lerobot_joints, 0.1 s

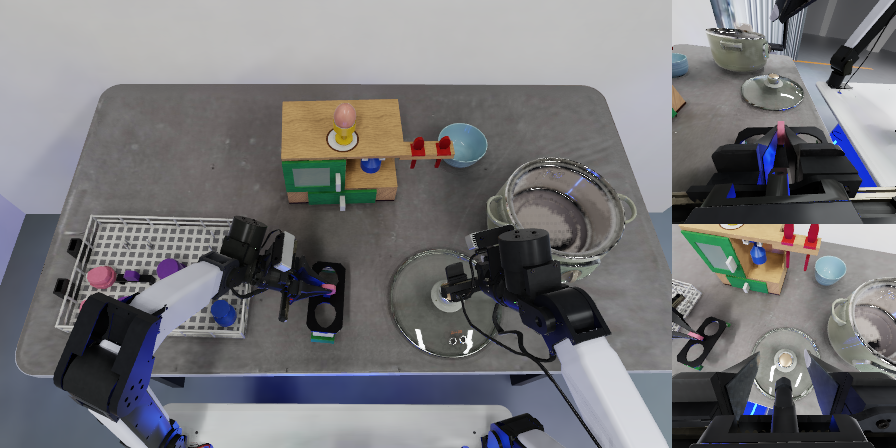R joints 15 60 61 -51 -2 0, 280 -226 206, 56 18 -81, 26 -96 -3, 61. L joints -23 101 54 -8 61 47, 280 21 96, -10 -91 -40, -99 6 12, 9. Camera -4 8 915, 46 -1 -89, 0 -100 1
{"right_j1.pos": 15.2, "right_j2.pos": 60.4, "right_j3.pos": 61.1, "right_j4.pos": -51.2, "right_j5.pos": -1.6, "right_j6.pos": 0.1, "right_grip.pos": 69, "left_j1.pos": -23.0, "left_j2.pos": 101.1, "left_j3.pos": 53.6, "left_j4.pos": -8.4, "left_j5.pos": 61.5, "left_j6.pos": 47.5, "left_grip.pos": 10}

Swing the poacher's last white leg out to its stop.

{"right_j1.pos": 14.6, "right_j2.pos": 59.7, "right_j3.pos": 60.9, "right_j4.pos": -52.9, "right_j5.pos": -0.8, "right_j6.pos": -1.7, "right_grip.pos": 70, "left_j1.pos": -23.1, "left_j2.pos": 102.9, "left_j3.pos": 46.8, "left_j4.pos": 3.2, "left_j5.pos": 66.2, "left_j6.pos": 54.0, "left_grip.pos": 0}
